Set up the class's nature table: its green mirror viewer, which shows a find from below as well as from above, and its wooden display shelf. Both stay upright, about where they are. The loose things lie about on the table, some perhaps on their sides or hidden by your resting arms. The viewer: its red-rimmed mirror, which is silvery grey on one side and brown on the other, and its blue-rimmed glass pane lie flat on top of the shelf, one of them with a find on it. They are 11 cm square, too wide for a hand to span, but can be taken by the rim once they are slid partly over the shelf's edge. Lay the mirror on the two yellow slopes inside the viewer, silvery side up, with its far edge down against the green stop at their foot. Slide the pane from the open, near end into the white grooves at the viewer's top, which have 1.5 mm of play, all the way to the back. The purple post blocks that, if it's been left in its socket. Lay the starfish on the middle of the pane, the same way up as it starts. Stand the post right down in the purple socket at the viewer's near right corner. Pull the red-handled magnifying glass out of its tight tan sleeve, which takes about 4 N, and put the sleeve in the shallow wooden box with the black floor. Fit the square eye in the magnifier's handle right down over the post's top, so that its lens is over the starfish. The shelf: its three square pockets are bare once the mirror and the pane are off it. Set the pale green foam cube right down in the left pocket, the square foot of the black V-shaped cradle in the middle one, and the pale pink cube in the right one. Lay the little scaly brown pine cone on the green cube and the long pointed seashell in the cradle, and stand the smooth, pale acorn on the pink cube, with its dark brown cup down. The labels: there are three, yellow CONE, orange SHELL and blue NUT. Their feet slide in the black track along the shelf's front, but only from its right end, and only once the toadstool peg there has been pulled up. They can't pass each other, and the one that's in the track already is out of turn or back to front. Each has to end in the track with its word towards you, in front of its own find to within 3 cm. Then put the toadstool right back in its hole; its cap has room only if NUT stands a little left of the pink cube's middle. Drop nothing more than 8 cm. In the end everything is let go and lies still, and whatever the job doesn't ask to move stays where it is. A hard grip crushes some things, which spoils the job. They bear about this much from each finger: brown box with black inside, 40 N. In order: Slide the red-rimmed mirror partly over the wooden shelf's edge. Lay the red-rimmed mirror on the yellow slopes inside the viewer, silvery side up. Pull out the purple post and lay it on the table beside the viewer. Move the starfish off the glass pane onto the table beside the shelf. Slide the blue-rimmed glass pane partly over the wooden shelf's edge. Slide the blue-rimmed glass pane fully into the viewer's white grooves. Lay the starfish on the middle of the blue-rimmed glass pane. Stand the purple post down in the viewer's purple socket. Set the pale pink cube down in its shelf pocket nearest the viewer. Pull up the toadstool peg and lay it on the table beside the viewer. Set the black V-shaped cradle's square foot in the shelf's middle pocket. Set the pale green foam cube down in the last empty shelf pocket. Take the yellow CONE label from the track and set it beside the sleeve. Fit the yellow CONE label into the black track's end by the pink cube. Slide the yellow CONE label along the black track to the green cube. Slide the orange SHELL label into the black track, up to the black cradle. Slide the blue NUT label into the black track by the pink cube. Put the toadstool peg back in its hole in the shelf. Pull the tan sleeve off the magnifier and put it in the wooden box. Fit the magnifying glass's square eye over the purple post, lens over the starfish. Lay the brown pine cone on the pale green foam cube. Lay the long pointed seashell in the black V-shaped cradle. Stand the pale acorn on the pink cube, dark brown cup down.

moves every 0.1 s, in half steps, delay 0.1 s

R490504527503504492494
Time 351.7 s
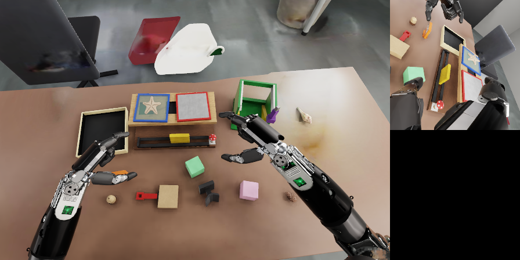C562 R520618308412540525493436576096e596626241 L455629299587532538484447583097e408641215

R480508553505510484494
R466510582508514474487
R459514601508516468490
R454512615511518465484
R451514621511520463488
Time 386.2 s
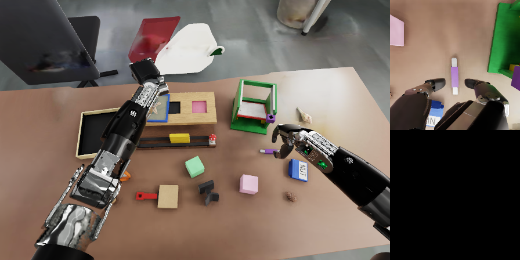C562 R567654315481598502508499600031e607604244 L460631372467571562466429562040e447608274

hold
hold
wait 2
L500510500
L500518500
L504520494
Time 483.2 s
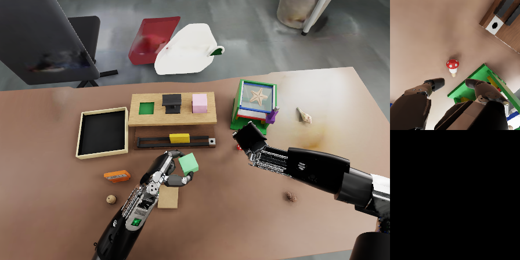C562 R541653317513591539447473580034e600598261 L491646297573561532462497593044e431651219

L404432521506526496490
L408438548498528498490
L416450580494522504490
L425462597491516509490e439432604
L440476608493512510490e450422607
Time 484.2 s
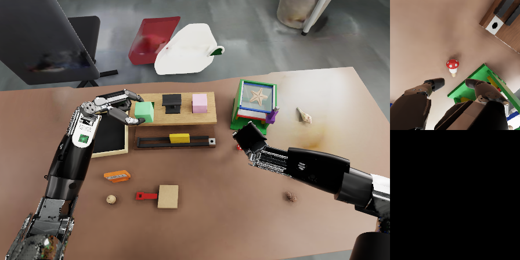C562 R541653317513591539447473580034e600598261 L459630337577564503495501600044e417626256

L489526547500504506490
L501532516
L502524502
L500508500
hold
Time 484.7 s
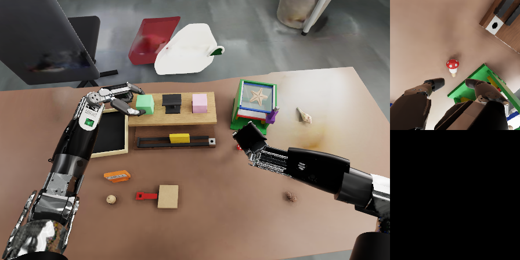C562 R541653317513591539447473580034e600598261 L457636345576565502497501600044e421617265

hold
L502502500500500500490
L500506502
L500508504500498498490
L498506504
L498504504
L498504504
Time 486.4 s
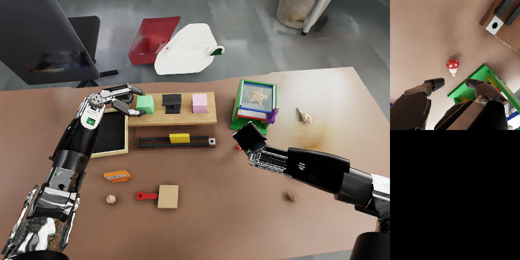C562 R541653317513591539447473580034e600598261 L457639347577564503496500600044e423615267

hold
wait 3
L498502500500500500515
L498502500500500500515
L500500500500500500514
L500500500500500500505
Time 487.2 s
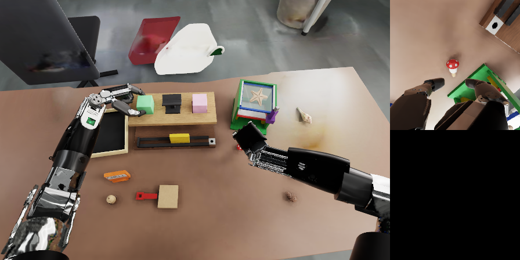C562 R541653317513591539447473580034e600598261 L457639347577564503496500600047e423615267

hold
hold
hold
L498496500500500500517
L494494500500500500517
L482476501500500500510
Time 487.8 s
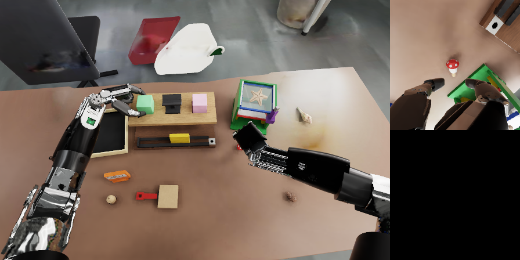C562 R541653317513591539447473580034e600598261 L456639347577564503497500600058e422614266

L470462500
L470458502
L476466500
L488480501
L496490502
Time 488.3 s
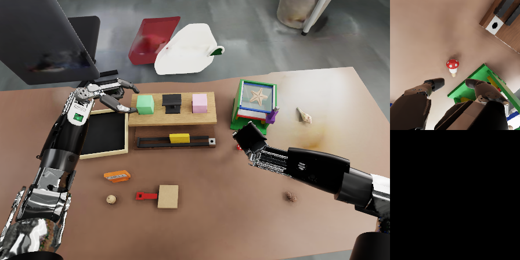C562 R541653317513591539447473580034e600598261 L451632346576564502497500600062e419612266

L500496500
hold
hold
hold
hold
R482492497502486496517
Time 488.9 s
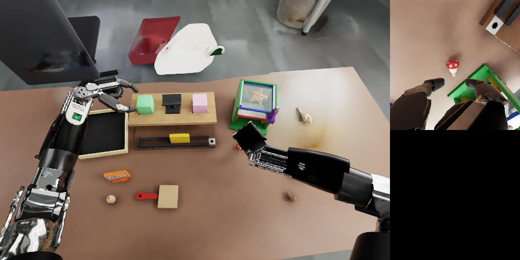C562 R541653317513591539447473580034e600598261 L450631346577564503497500600062e419612266

R467484492504474494517
R455476489504466494527
R451476489505464492521
R433476485505454492528
R415478480505446490520
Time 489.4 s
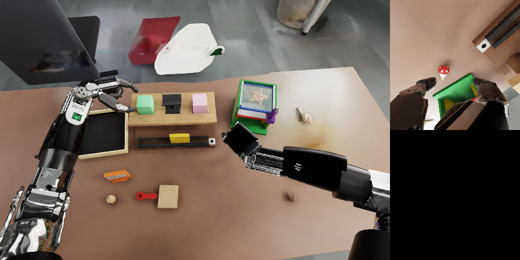C562 R532648315507589544426475562066e597596265 L450631346577564503497500600062e419612266

R395486483501442490512
R381494484497440488505
R381492506499442484500
R386488524501446482500
R401490535501460480500
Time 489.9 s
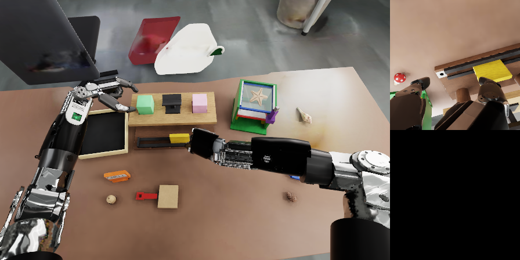C562 R504646312494590543402486515080e583598277 L450631346577564503497500600062e419612266

R417494536499472480500
R442496530499484484500
R458498523501490488500
R479500511500494494500
R492498503
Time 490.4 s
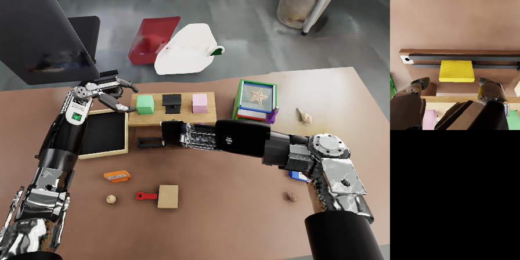C562 R488645319498591542400500496080e564598285 L450631346577564503497500600062e419612266

hold
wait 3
R499526508
R497552516
R501552516
R501538512
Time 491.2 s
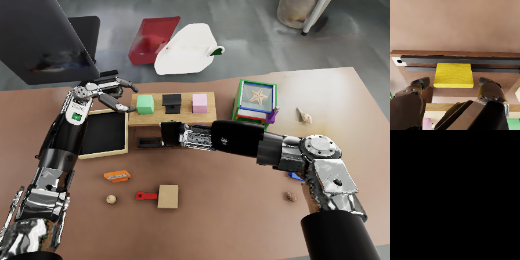C562 R487651322498591542400500495080e563600285 L450631346577564503497500600062e419612266

R526520506500502498496
R550508502
R566500503500500500495
R568502501
R558502500500500500495
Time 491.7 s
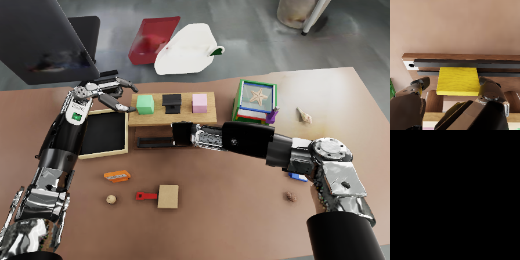C562 R497654323498591542400500495079e568600283 L450631346577564503497500600062e419612266

R546502499
R524502500500500498483
R508502499500500498485
R500502498500500500494
hold
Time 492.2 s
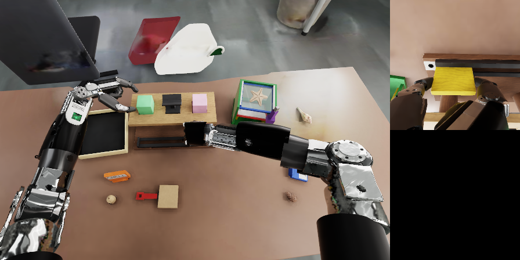C562 R504654324499591542400500496065e575598281 L450631346577564503497500600062e419612266

hold
hold
R500502498500500500460
R500500498500500500460
R500500498500500500460
hold
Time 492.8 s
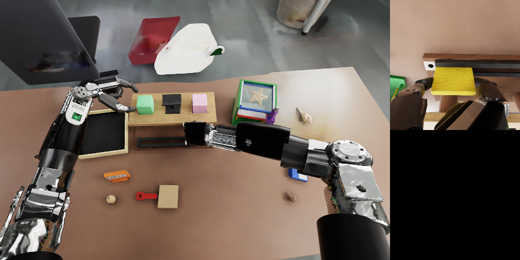C562 R504654324498591542400500496065e575598281 L450631346577564503497500600062e419612266

hold
R500500500498500496490
R502500500499500492490
R512500499500500494490
R522500500
R536502503
R544500505
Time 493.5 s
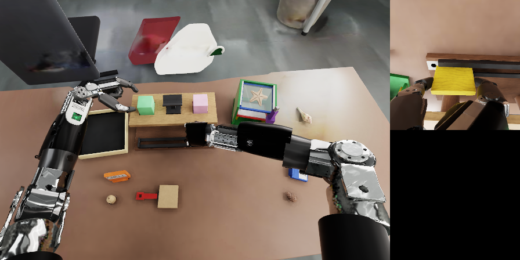C562 R507654323501591542400503495065e576597281 L450631346577564503497500600062e419612266

R546500503
R546500503
R544500503
R544500503
R540500503
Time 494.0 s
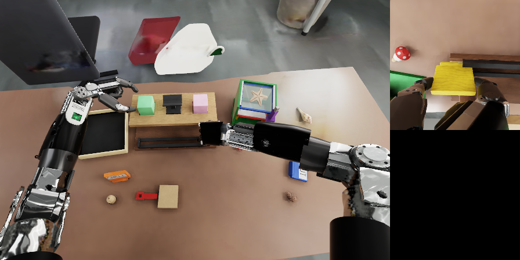C562 R518654324501591542400503495065e583595277 L450631346577564503497500600062e419612266

R538500503
R522500502
R508500501
hold
hold
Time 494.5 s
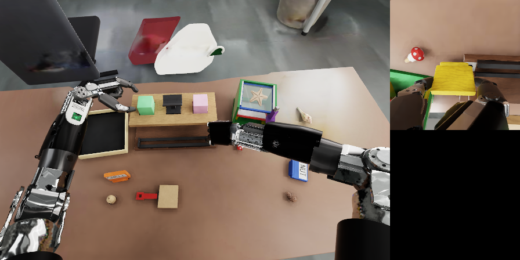C562 R523654324501591542400503496065e587593275 L450631346577564503497500600062e419612266

hold
R504476502
R506452502
R489450483500482500490
R477464458500462500490
R467484433500446502490
R461496421500436502490
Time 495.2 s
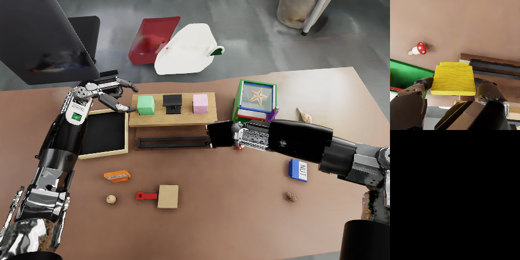C562 R521646317494591541403504477064e589588274 L450631346577564503497500600062e419612266

R458504415498432502490
R458502415500430502490
R458502413500430502490
R456502413498430502490
R456504413498430502490
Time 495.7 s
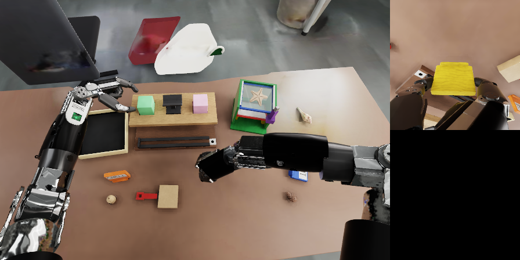C562 R510647295470591528435502424064e588587275 L450631346577564503497500600063e419612266

R456504413500430502490
R458504413498430502490
R458502415498430502490
R463512427500440502490
R468520438500450502490
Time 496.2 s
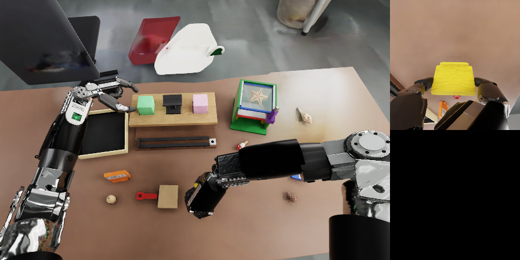C562 R500649272458591503493500400064e578587281 L450631346577564503497500600063e419612266

R482530465500472500490
R493538491500492500490
R498524502
R498508502
hold
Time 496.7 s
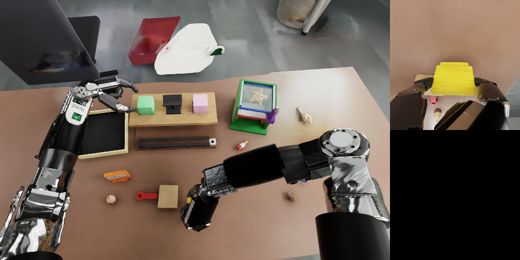C562 R497656266458591495510499401064e570591284 L450631346577564503497500600063e419612266

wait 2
R500502502
R500506502
R500506500
R500508500
R500508500
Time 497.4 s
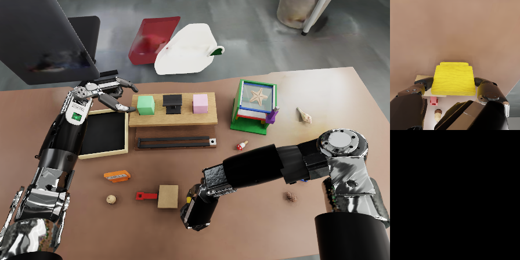C562 R497657266458591495510500401064e570591284 L450631346577564503497500600063e419612266

R500506500
R500506500
R500506500
R500500500
hold
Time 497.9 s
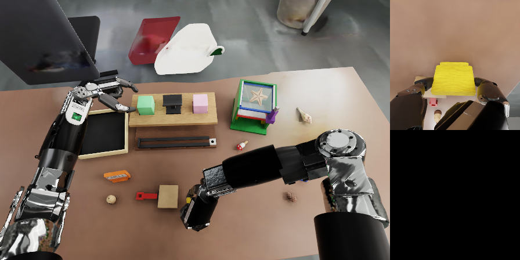C562 R497657266458591495511499401064e570592284 L450631346577564503497500600063e419612266

R500498500
hold
R500498500500500500515
R500498502500500500515
R502492502500500500526
R504488502500500500518
R512462503500500500510
